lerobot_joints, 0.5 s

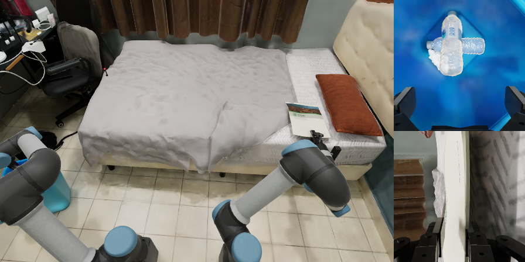R joints -242 -47 104 -219 -30 75, 613 -660 521, 99 -1 -15, -15 1 -99, 19. L joints -126 -51 71 -111 -90 76, 321 924 423, 0 0 -100, -38 -93 0, 85. Camera -211 -69 1475, 64 4 -76, 7 -100 0
{"right_j1.pos": -242.1, "right_j2.pos": -47.2, "right_j3.pos": 103.9, "right_j4.pos": -219.5, "right_j5.pos": -29.7, "right_j6.pos": 75.1, "right_grip.pos": 22, "left_j1.pos": -125.8, "left_j2.pos": -50.7, "left_j3.pos": 71.4, "left_j4.pos": -110.6, "left_j5.pos": -90.0, "left_j6.pos": 76.3, "left_grip.pos": 100}

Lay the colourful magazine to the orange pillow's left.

{"right_j1.pos": -236.3, "right_j2.pos": -64.3, "right_j3.pos": 101.3, "right_j4.pos": -162.9, "right_j5.pos": -49.0, "right_j6.pos": 48.1, "right_grip.pos": 83, "left_j1.pos": -125.8, "left_j2.pos": -50.7, "left_j3.pos": 71.4, "left_j4.pos": -110.6, "left_j5.pos": -90.0, "left_j6.pos": 76.3, "left_grip.pos": 99}
